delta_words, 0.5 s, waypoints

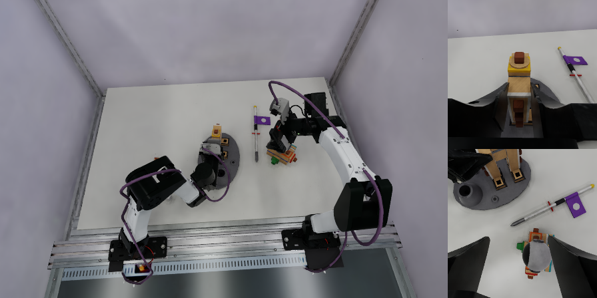R 171 789 517, -71 60 37, 47 1 88, 92. L -42 861 534, 10 -8 99, 99 -1 -10, 31. Camera 974, -1 86 51, 100 1 0

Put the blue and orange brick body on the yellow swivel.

R right 85 down 8 near 7 tipaway 4 cw 3 tipleft 2 close 1 L right 1 down 11 away 4 tipnear 2 cw 1 tipleft 2 close 31
